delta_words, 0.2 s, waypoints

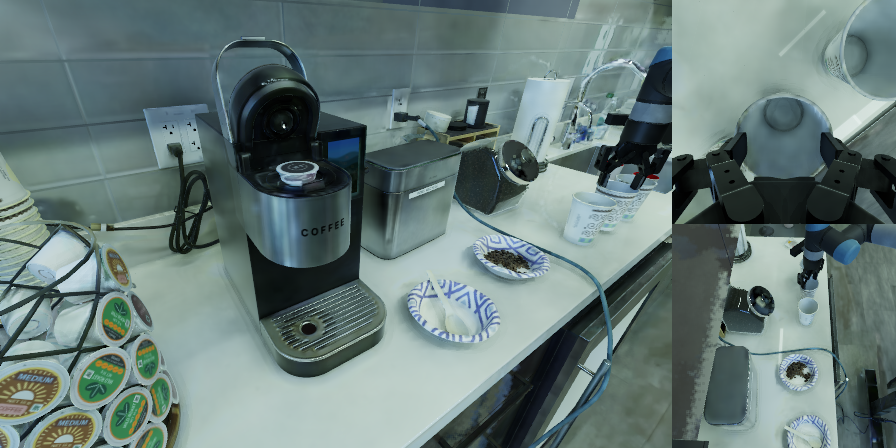R 716 307 763, 0 100 0, 99 0 -16, 66. Camera 435, 0 49 87, 100 -1 0

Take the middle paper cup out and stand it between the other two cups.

R right 1 up 6 away 1 tipaway 0 open 1
